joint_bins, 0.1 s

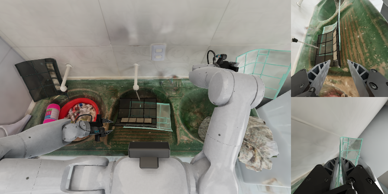R joints -138 81 88 -88 164 -14 -68, 546 -480 306, 38 -92 -9, -75 -37 55, 5. L joints 89 39 -44 -134 -27 -24 -6, 258 226 96, 34 -59 -73, -89 5 -45, 45. Camera 4 2 889, 49 3 -87, 1 -100 -2

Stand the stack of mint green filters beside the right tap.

123 123 136 133 123 127 125 0 128 128 128 128 128 128 128 143
